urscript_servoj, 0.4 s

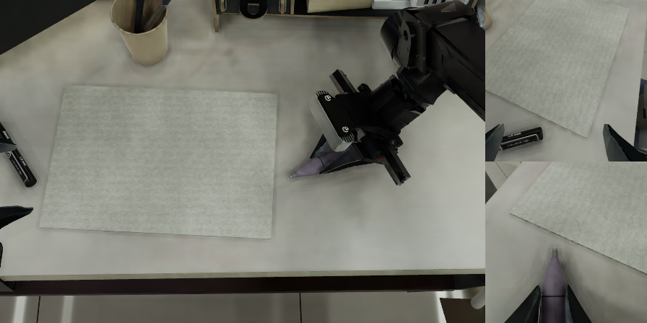R joints 12 138 106 -70 -47 -107, 378 -91 20, -32 68 -66, 91 41 -2, 21. L joints 21 102 64 -51 50 90, 336 291 72, 26 -72 -64, -94 -35 2, 87. Camera 6 -5 853, 41 2 -91, 0 -100 -2
servoj([0.2138, 2.4069, 1.8429, -1.2190, -0.8195, -1.8708]) # right
rq_move(195) # right
servoj([0.3589, 1.7812, 1.1123, -0.8860, 0.8748, 1.5736]) # left
rq_move(3) # left

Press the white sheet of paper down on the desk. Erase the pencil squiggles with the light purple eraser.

servoj([0.2137, 2.3956, 1.8320, -1.2121, -0.8186, -1.8691]) # right
rq_move(124) # right
rq_move(1) # left
